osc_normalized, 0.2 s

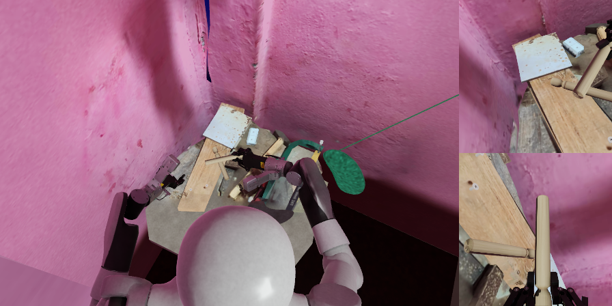R 551 -3 127, 37 85 -38, 51 16 85, 19. L 474 218 123, 73 -33 -60, -55 -81 -22, 55. Camera -32 15 1273, 46 1 -89, 6 -100 2

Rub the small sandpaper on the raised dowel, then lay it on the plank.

[0.000, 0.000, 0.000, 0.000, 0.000, 0.000, 1.00, -0.040, 0.123, -0.053, -0.077, 0.076, 0.193, -0.62]
